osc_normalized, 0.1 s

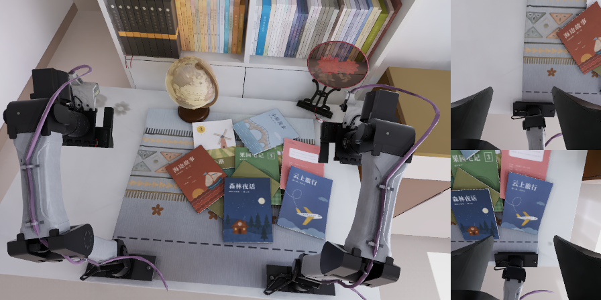R 276 -323 314, 47 1 -88, 0 -100 -1, 87. L 267 329 325, 48 2 -88, 2 -100 -1, 87. Camera -100 -35 966, 50 2 -87, 7 -100 2

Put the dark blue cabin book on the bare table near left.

[-0.027, 0.016, -0.055, 0.060, 0.007, -0.010, -0.86, -0.009, -0.061, -0.045, 0.000, 0.007, -0.023, -0.78]
